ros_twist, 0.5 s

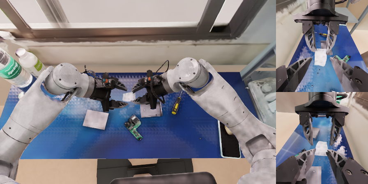R 355 23 112, 1 76 -65, 100 0 1, 36. L 355 61 113, 0 -72 -70, -100 0 -1, 54. Camera 99 26 794, 37 -2 -93, -6 -100 0

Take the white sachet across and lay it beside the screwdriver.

right_twist: {linear: {x: 0.007, y: -0.117, z: -0.012}, angular: {x: 0.03, y: 0.00, z: -0.28}}
right_gripper: {position: 0.022}
left_twist: {linear: {x: 0.020, y: 0.089, z: 0.030}, angular: {x: 0.00, y: 0.00, z: 0.54}}
left_gripper: {position: 0.054}
